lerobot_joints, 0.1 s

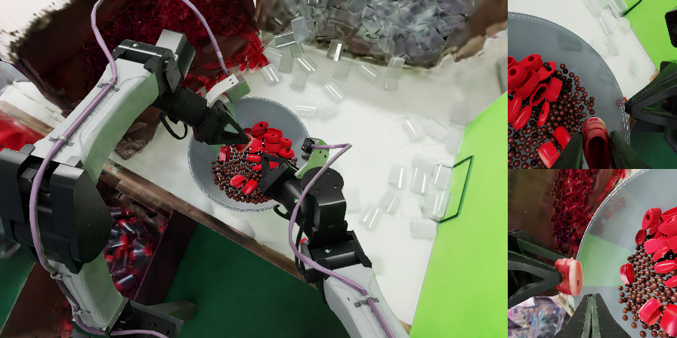R joints 32 94 50 21 -16 55, 377 57 176, 60 70 -39, 13 -57 -81, 0. L joints 4 118 100 -72 54 42, 405 120 182, 6 -81 -59, -64 -48 60, 18. Camera 153 1 752, 32 12 -94, 33 -94 -1
{"right_j1.pos": 31.6, "right_j2.pos": 94.2, "right_j3.pos": 49.6, "right_j4.pos": 20.7, "right_j5.pos": -16.5, "right_j6.pos": 55.0, "right_grip.pos": 0, "left_j1.pos": 3.9, "left_j2.pos": 117.8, "left_j3.pos": 100.2, "left_j4.pos": -71.8, "left_j5.pos": 54.0, "left_j6.pos": 41.6, "left_grip.pos": 20}

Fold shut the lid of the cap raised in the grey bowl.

{"right_j1.pos": 31.5, "right_j2.pos": 94.1, "right_j3.pos": 48.9, "right_j4.pos": 21.1, "right_j5.pos": -16.9, "right_j6.pos": 54.6, "right_grip.pos": 0, "left_j1.pos": 3.9, "left_j2.pos": 117.6, "left_j3.pos": 100.5, "left_j4.pos": -70.7, "left_j5.pos": 53.9, "left_j6.pos": 41.6, "left_grip.pos": 12}
